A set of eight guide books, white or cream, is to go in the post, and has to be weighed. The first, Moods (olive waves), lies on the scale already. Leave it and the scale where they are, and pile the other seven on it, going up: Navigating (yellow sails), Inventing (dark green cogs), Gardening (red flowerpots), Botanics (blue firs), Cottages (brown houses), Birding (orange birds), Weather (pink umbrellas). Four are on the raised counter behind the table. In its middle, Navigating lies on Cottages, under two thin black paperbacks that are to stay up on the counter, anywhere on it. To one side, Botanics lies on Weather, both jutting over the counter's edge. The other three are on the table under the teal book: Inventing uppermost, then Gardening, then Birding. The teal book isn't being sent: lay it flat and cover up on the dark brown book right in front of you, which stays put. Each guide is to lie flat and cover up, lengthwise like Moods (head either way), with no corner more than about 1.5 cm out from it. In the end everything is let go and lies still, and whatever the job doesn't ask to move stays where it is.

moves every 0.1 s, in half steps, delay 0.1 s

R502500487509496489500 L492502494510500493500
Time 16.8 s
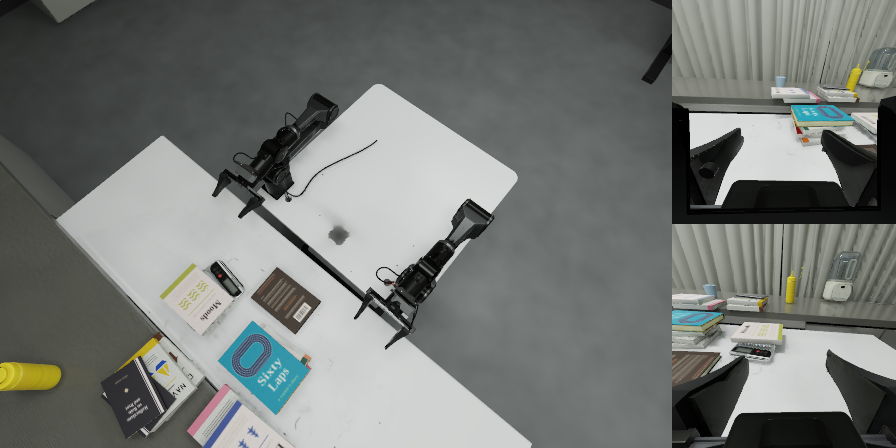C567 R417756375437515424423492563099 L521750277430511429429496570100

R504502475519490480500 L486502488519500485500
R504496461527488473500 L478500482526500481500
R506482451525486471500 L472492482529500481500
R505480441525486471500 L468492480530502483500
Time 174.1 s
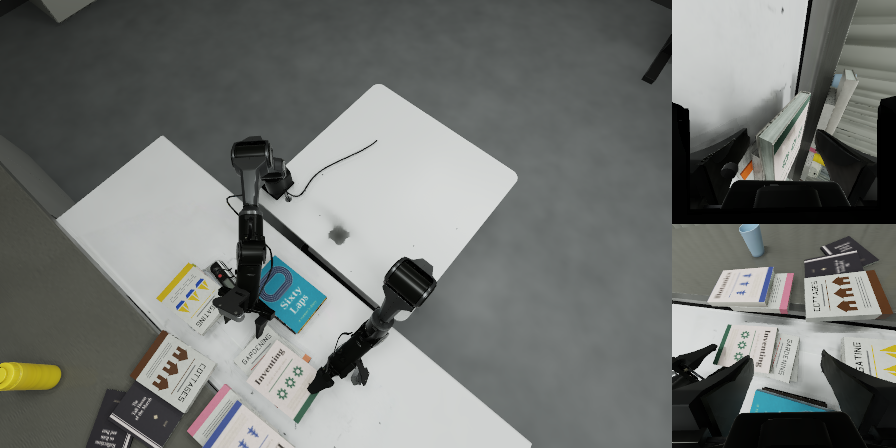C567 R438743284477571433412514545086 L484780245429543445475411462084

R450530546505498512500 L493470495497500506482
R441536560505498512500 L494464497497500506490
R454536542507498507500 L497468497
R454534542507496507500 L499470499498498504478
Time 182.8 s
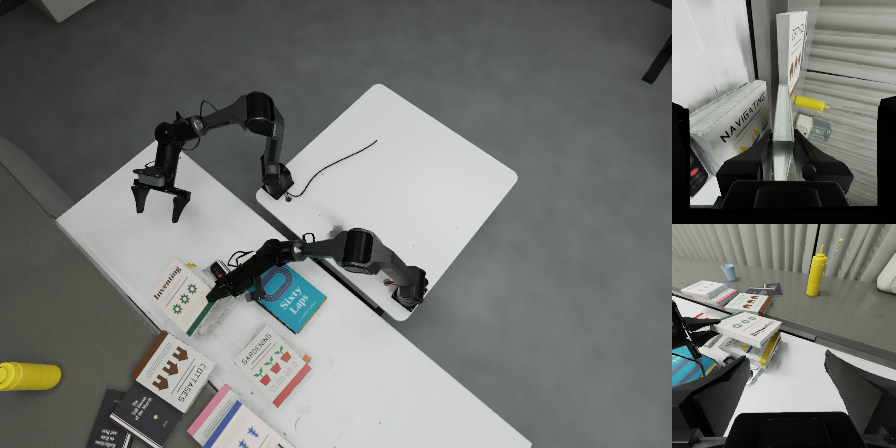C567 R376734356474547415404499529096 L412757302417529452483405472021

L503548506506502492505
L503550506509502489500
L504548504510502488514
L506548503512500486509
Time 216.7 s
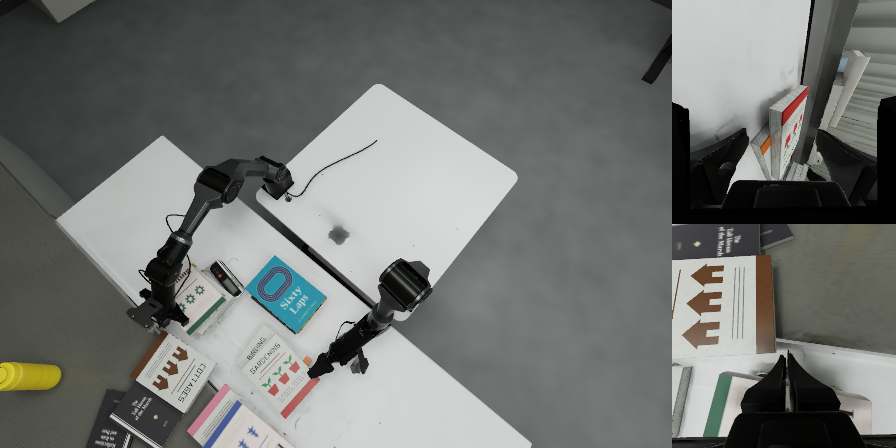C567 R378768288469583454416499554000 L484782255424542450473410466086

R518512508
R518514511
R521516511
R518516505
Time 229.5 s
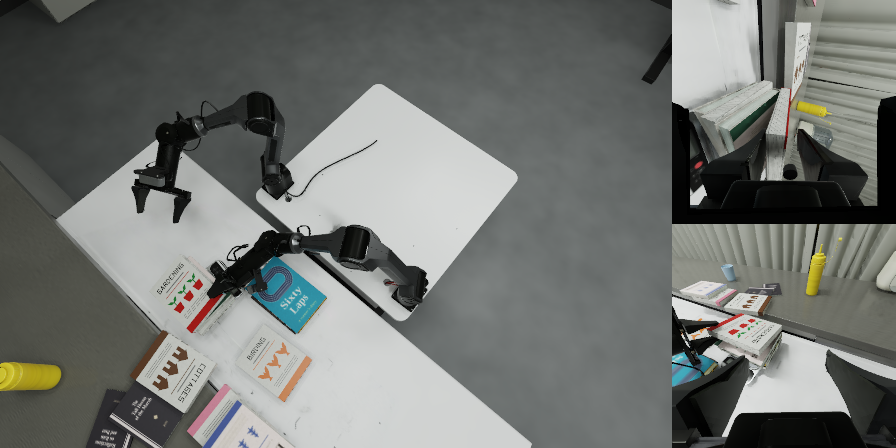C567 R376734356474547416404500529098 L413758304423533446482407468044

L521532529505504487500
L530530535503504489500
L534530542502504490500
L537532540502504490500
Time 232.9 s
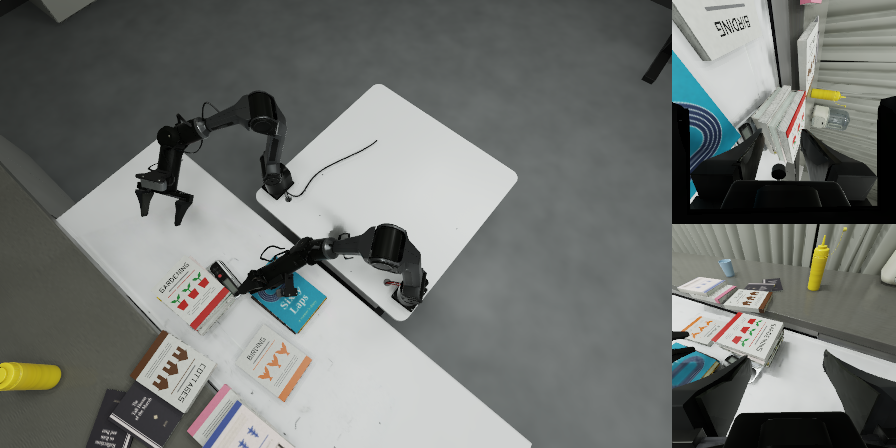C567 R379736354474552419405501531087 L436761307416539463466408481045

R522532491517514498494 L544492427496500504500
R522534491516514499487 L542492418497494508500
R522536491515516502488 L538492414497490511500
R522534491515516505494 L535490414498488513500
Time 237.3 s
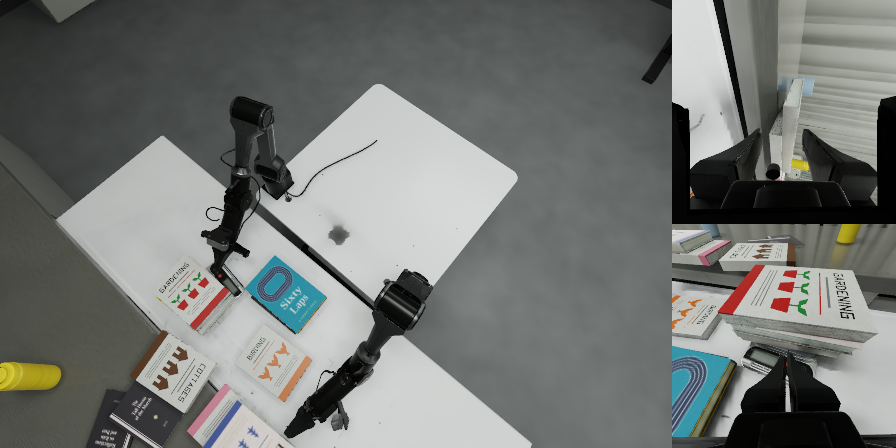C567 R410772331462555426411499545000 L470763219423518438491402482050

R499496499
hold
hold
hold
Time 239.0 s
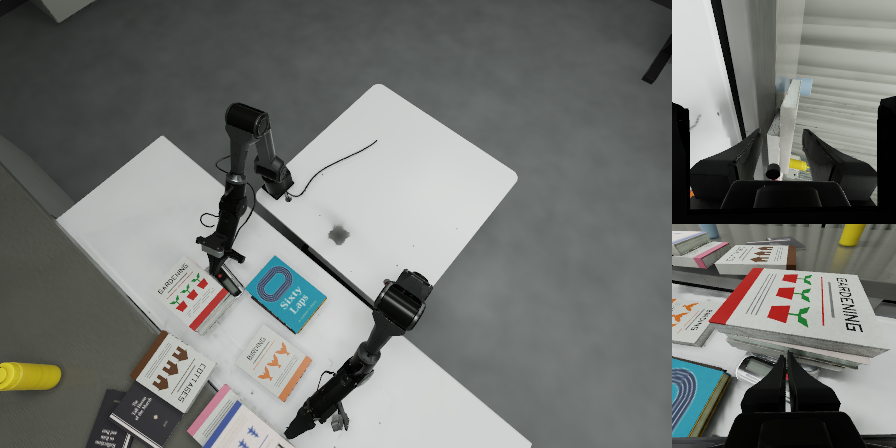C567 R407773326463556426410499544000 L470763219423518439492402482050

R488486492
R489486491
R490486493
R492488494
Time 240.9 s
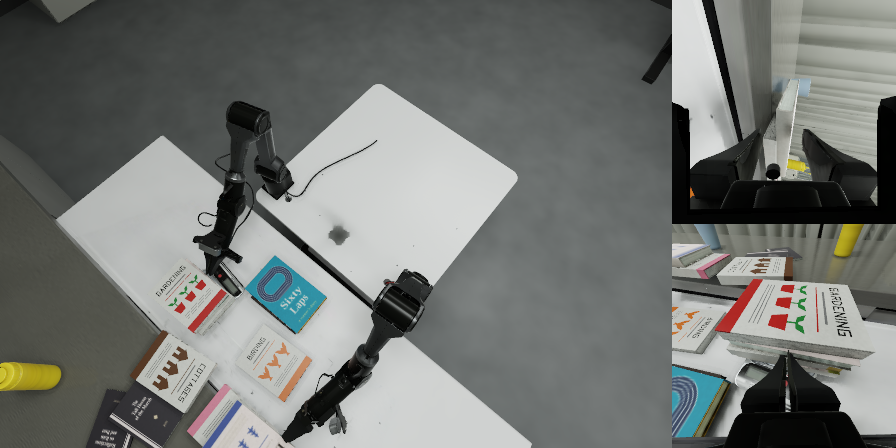C567 R405769326461551423411499545000 L467762216423516438493402483050

R532524558510500496500 L477502467501500499500
R534528558510498496500 L477502467
R512510560516502499516 L485500478501500499492
R492492562520504504516 L493500490500498497492
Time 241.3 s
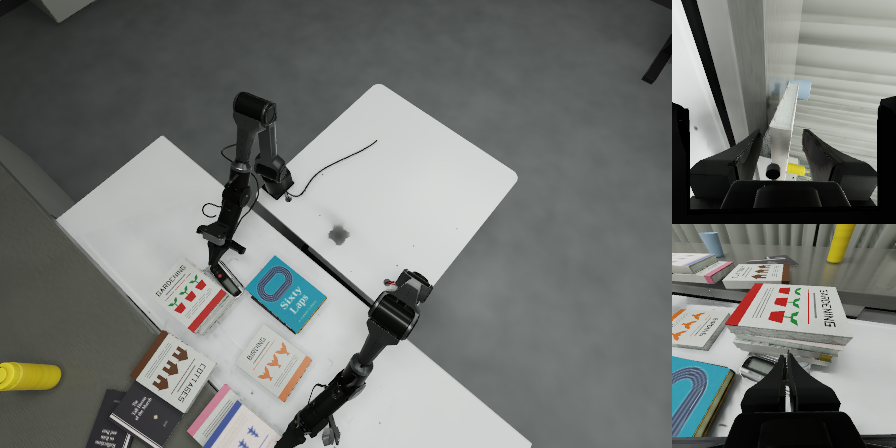C567 R408766333459549423411499546004 L463762210423516439493402483047

R479484560522506504511 L500500497500498497495
R472480558524506500518 L501494501499500499478
R469476555524506497518 L503488503500500500479
R471480554524504494510 L503484503500498500488
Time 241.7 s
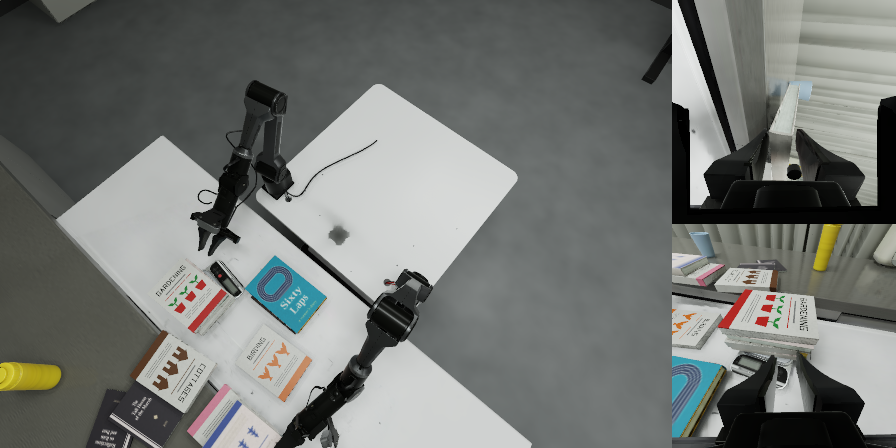C567 R402757341453551428414492551031 L463762210423516439492402483026

R468484551524498491520 L503480503500498500475
R466484545522494485519 L503474503500500500475
R475488534518490481511 L501474501501500499477
R478484526511484479521 L501482501503498497478
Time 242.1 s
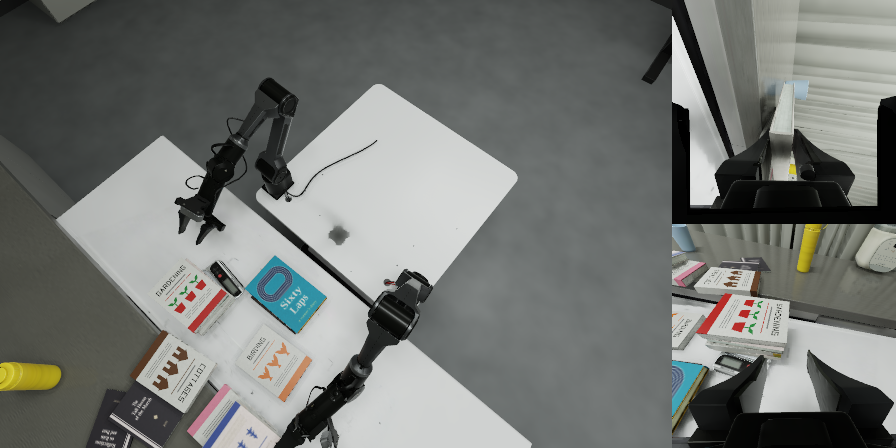C567 R392747348450555433416487553051 L463760210422516439492402485023

R476486524508478476520 L501480501503498500478
R482494516504476475510 L501480501503498500478
R485492511495470477517 L501470501501498501490
R486486508485464478517 L501460501501498504490
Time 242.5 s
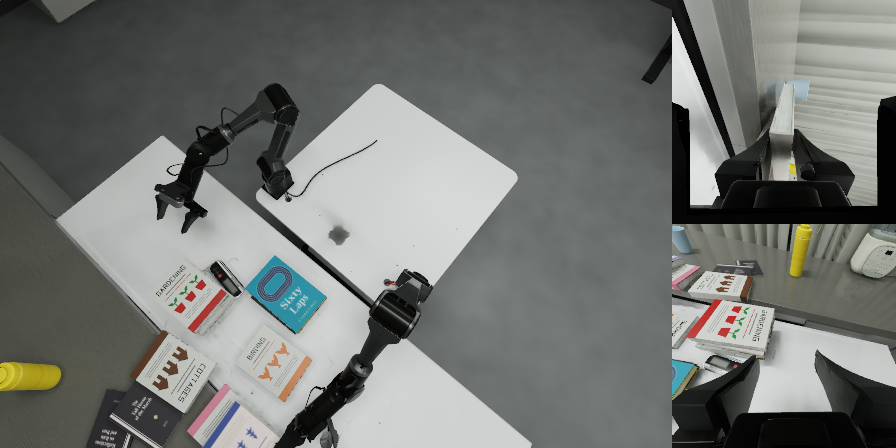C567 R382740354454557433414487549078 L463760210423518439490402484023

R496488498484464480509 L501458501
R505486490478464482513 L494436517497500506490
R512484486474464483512 L484414533497500506490
R513482485471462483507 L478400542495500507490
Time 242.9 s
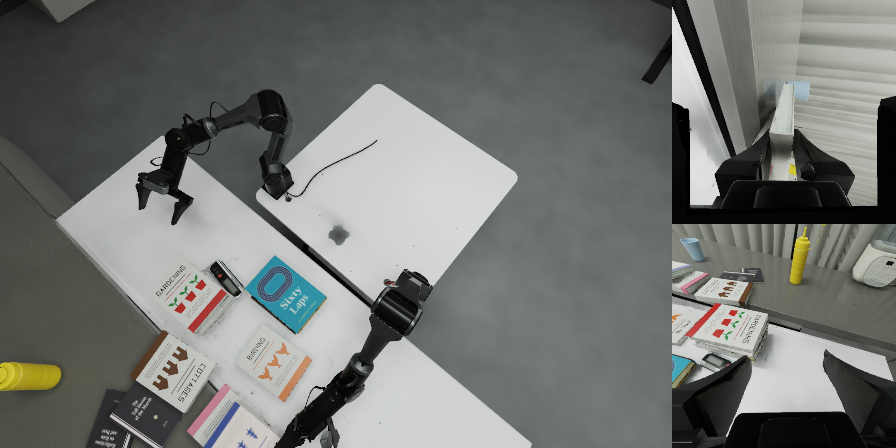C567 R374735359460554426409488541098 L463757211424521439488402482022

R524488478474468483500 L471404560495502507490
R537496472478472482500 L464416574494502508490
R547502468482476481500 L463422578494502508490
R548502467482478481500 L463426581491502508490
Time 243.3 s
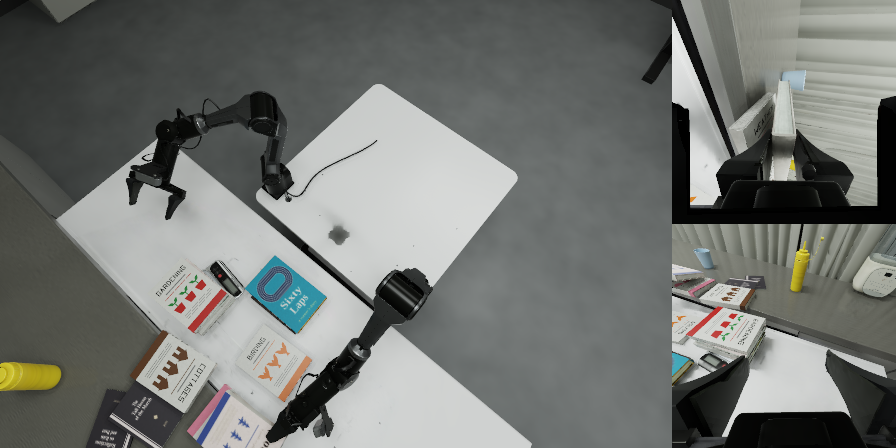C567 R370733360462550422408488537098 L458751221424524440485403481022

R545502466483480478500 L466426581491500508490
R545502466483480478500 L468428578491500508490
R544502471484480480500 L467430579494500508490
R541502476488484484500 L467430579494502508490
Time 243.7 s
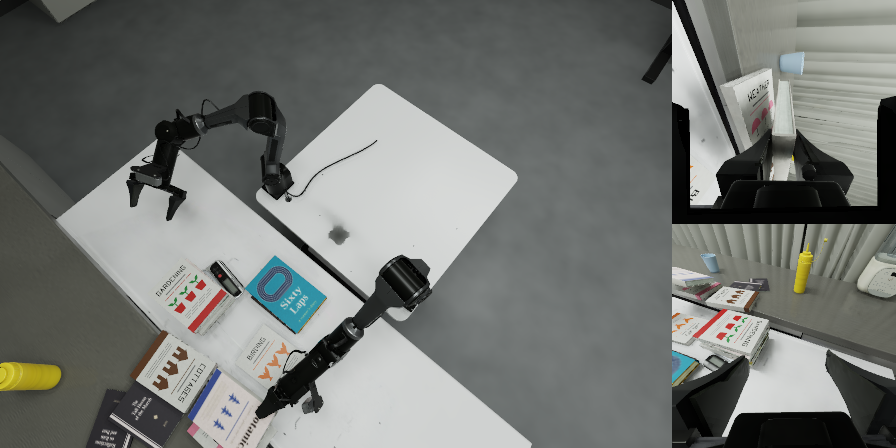C567 R372733358467548419406493534098 L452747234424525440482403481021

R533502483492486488500 L469434575494502508490
R526504490496490493500 L467436576494502508490
R517502492497492494500 L463438578494500508490
R510502496 L462438573494500508490
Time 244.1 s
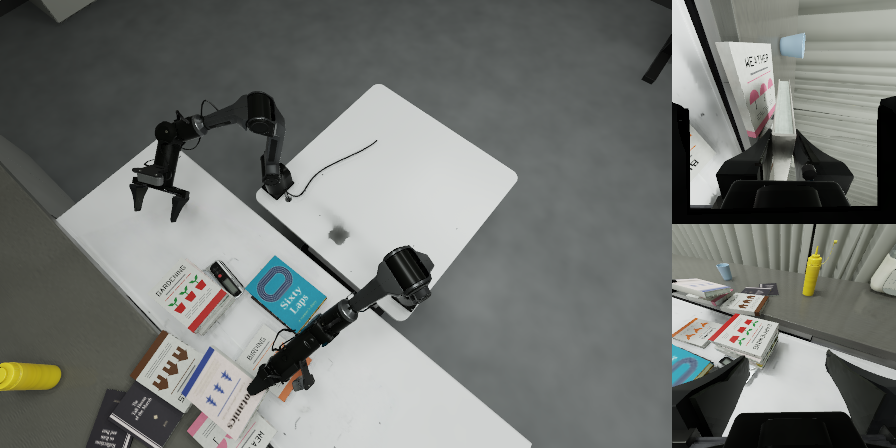C567 R375734357473547416405498530098 L447745247424528442480404480021

R504500499 L459440573494500511490
L457440572494500511490
L456442570492500512490
L455450572494502511490
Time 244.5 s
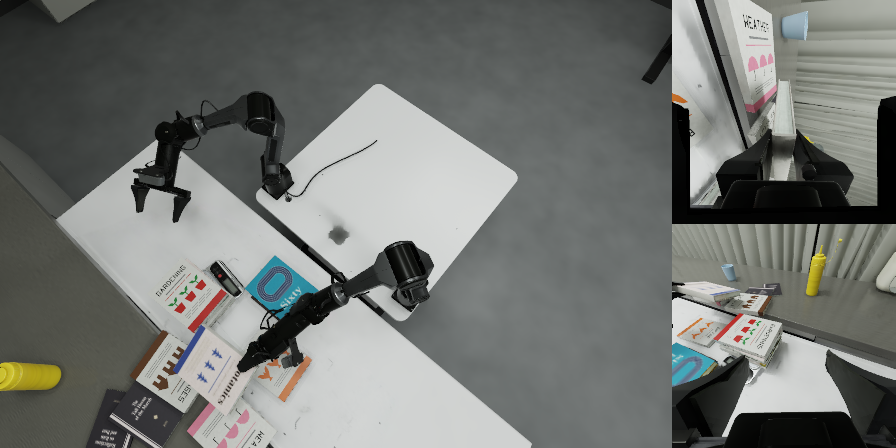C567 R376734356474547416404499529098 L440742259423528443481404479021

L452460574497502508490
L452466574498504507490
L450464579497506506490
L450464581495506507490
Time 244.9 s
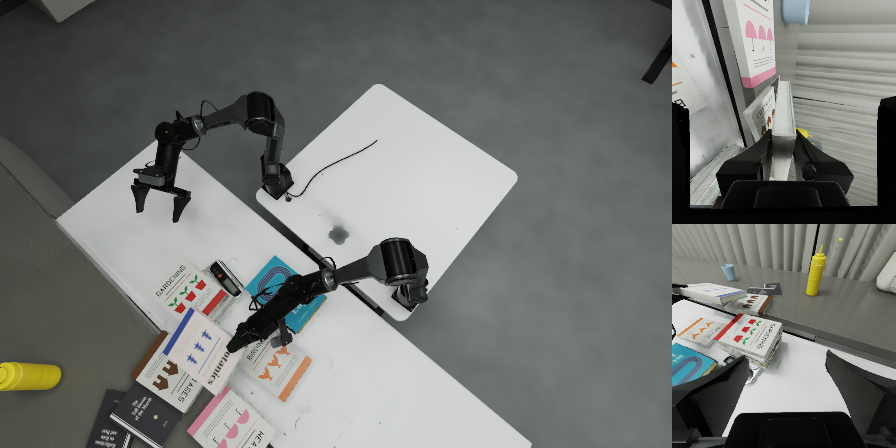C567 R376734356474547416404499529098 L433741270424528442482404477021

L448462583495508507490
L447460584495508507490
L445460588495510507490
L447458587497510508490
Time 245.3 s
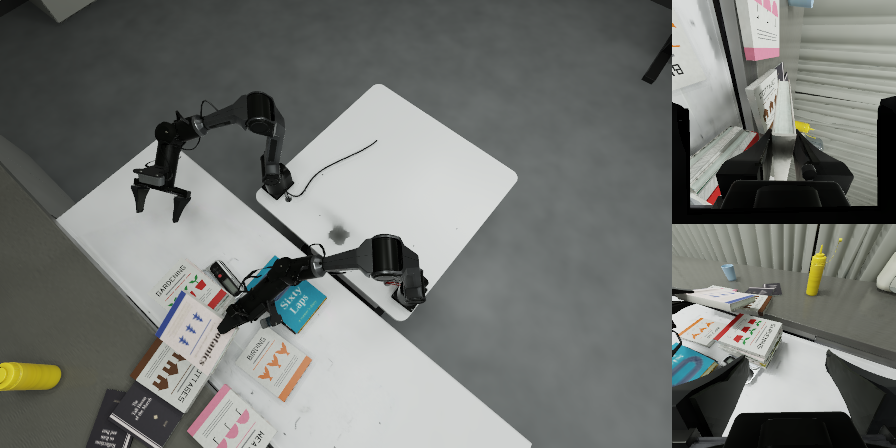C567 R376734356474547416404499529098 L425742281424529442482405475021

L444458590497512508490
L444458590497514508490
L448456586497516508490
L459454568494516508490
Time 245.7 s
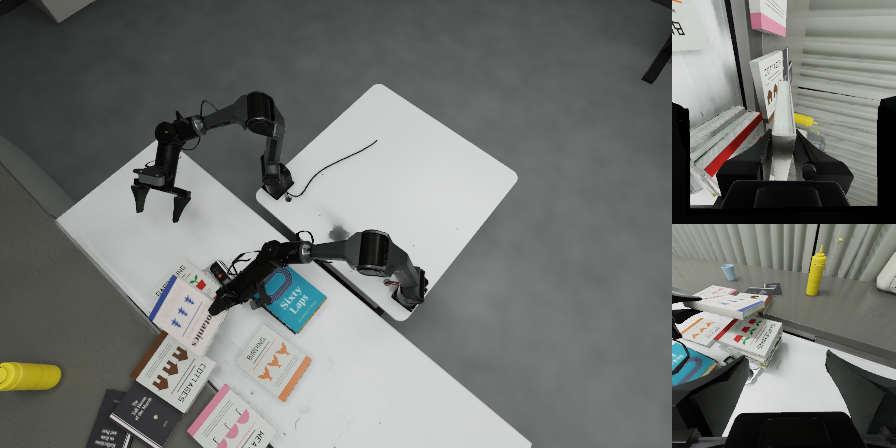C567 R376734356474547416404499529098 L418743293425532442482406472021

L468464554493516510490
L471472543493514510490
L473474539494514511490
L473470539494516511490
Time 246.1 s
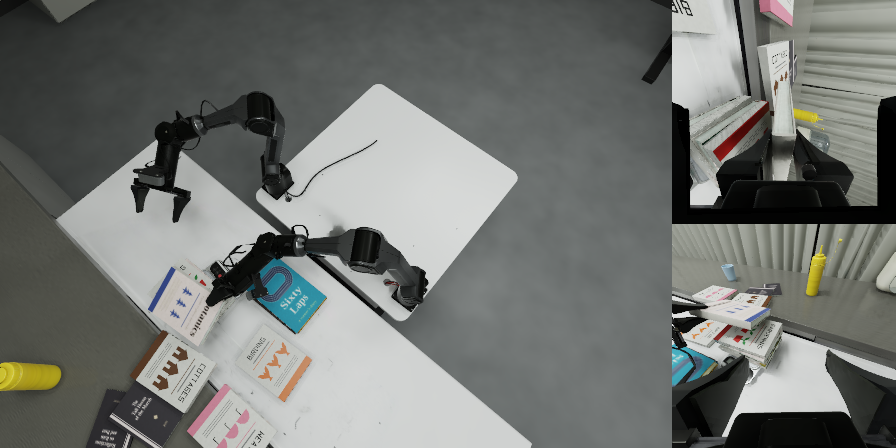C567 R376734356474547416404499529098 L416748297426533441480406472021

L474464537495518513490
L477454534494518514490
L477452534494518514490
L476454536492518512490
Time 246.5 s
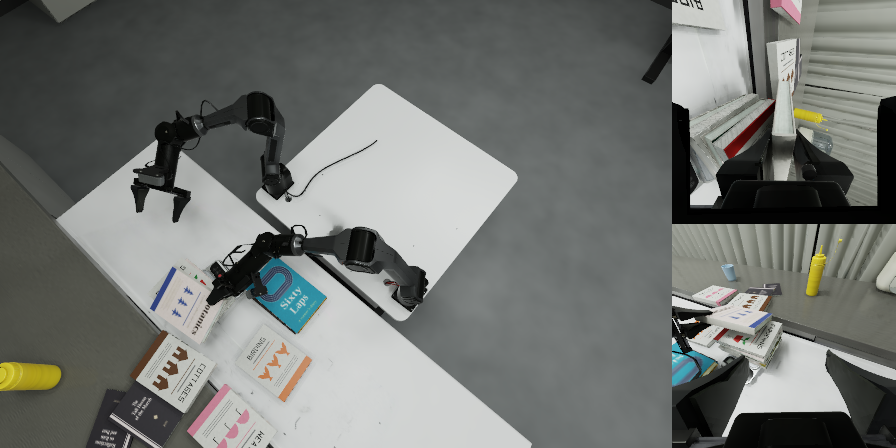C567 R376734356474547416404499529098 L415750298426534442480407470021

L474458537492518512490
L476462539491518511490
L476460539491520511490
L477458537491520511490
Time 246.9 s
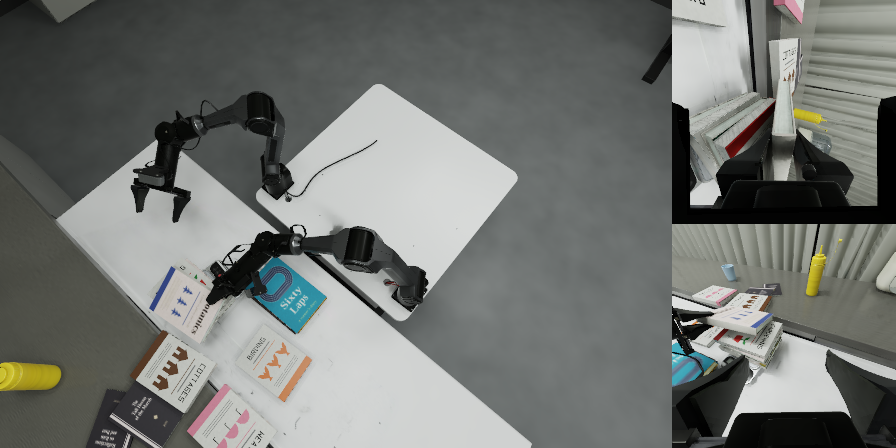C567 R376734356474547416404499529098 L415751299427533441482407469021

L479456536491520508490
L479456536491520508490
L480456535491520508490
L480456535491522508490
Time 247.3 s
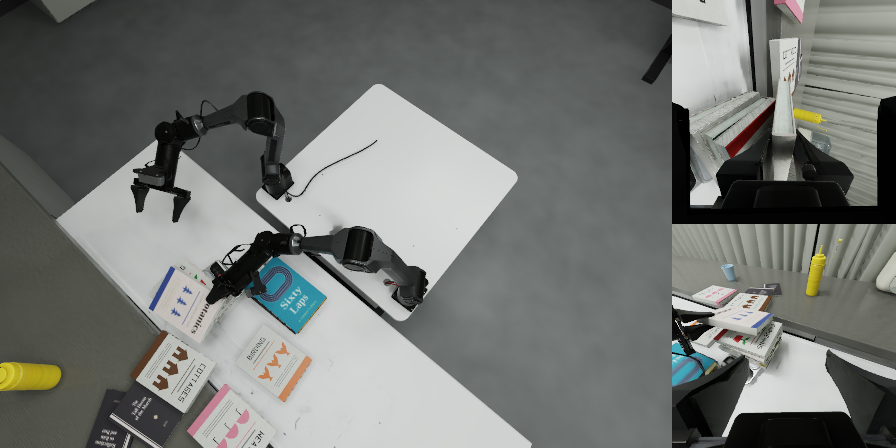C567 R376734356474547416404499529098 L414751299426533441482406470021

L482458530491520508490
L486462523494516508490
L494470511495508507490
L500478497
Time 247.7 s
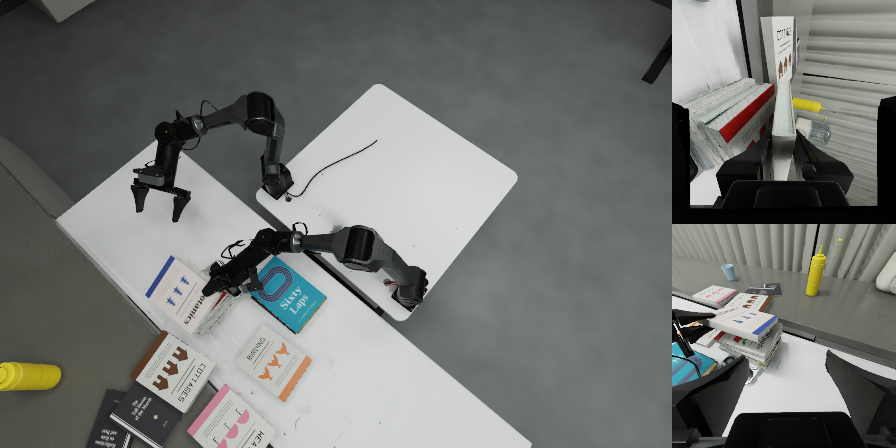C567 R376734356474547416404499529098 L411748305420530448481405475021

L503488489
L503496489
L502498490
L502500493
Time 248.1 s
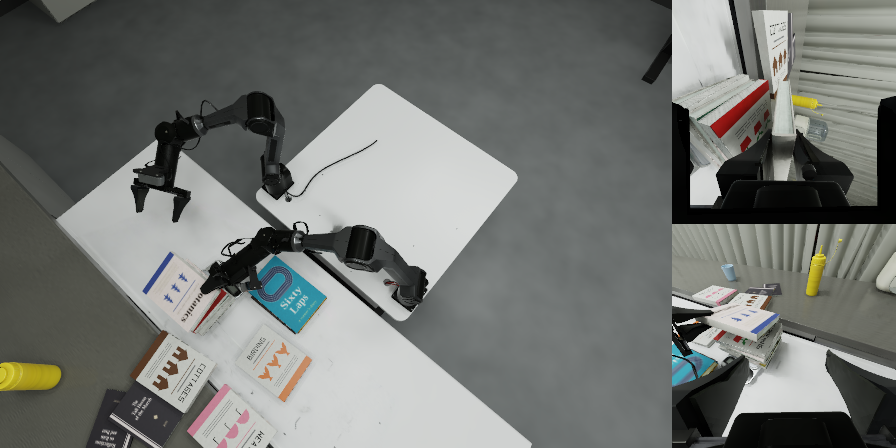C567 R376734356474547416404499529098 L411746305419528448482405475021

L503500494
L503500494
L502500496
hold
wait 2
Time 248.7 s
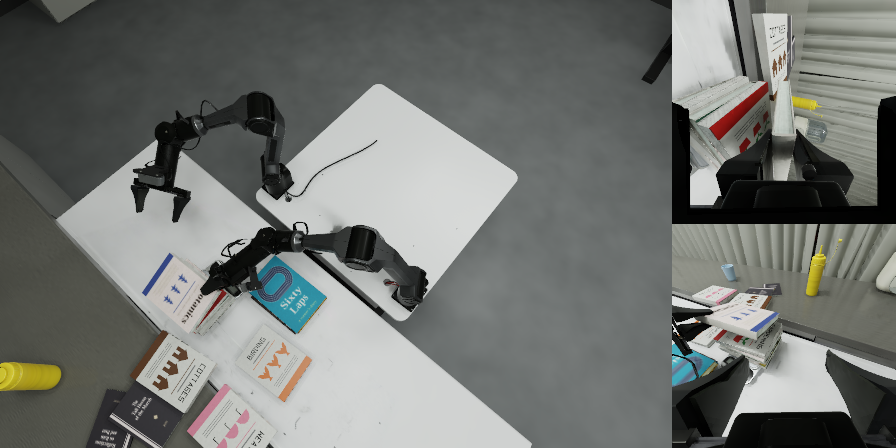C567 R376734356474547416404499529098 L412746304420528447483405475021

hold
L496508498501508501490
L493514495504514504490
L493526498504514504490
L493534504501510501490
L495534507501506499490
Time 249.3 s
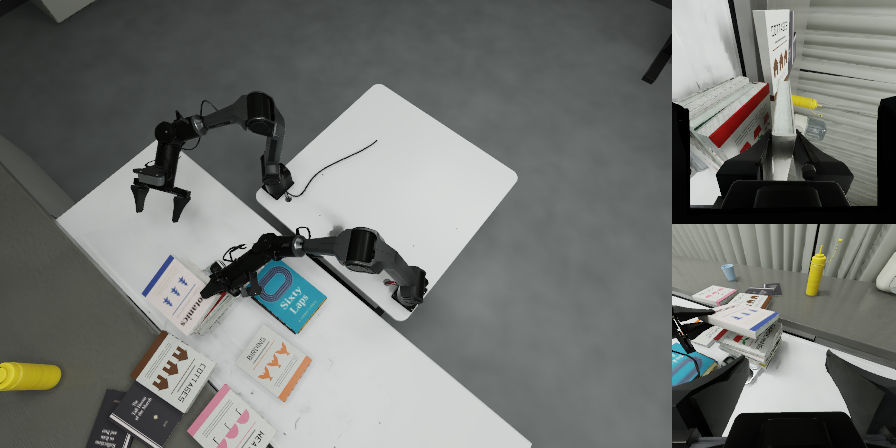C567 R376734356474547416404499529098 L411748302417527451485405474021

L497532508
L498538507505504493505
L498544507507502490500
L498542504509502489514
